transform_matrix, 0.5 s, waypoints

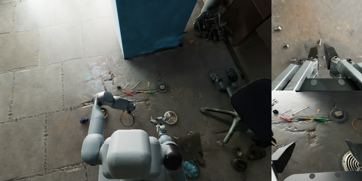R 296 -216 228, 80 11 -59, 14 -99 2, 101. L 365 41 22, 0 0 -100, 97 -24 0, 12. Camera 77 -24 1554, 33 0 -94, 0 -100 0
right matrix: 0.577 0.145 0.803 0.296 0.101 -0.989 0.106 -0.216 0.810 0.020 -0.586 0.228; gripper: 0.101
left matrix: 0.243 0.970 0.002 0.365 0.970 -0.243 0.001 0.041 0.002 0.002 -1.000 0.022; gripper: 0.012

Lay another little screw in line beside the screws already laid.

left matrix: 0.236 0.972 -0.001 0.365 0.972 -0.236 -0.003 0.042 -0.003 0.000 -1.000 0.010; gripper: 0.013
